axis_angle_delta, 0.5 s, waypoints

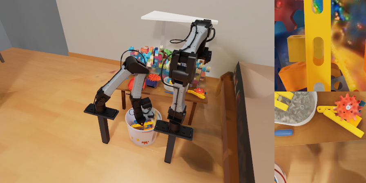R 279 -273 603, 47 0 -88, 0 -100 0, 98. L 156 4 115, 14 -18 -97, -82 -57 -1, 14. Camera -661 -246 998, 77 27 -57, 33 -94 0

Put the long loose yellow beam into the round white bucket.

right position: 0.0 0.0 0.0; rotation: 0.00 -0.99 0.16 0.1
left position: -0.2 -1.2 -1.8; rotation: -0.30 0.06 -0.95 3.0; gripper: 0.0
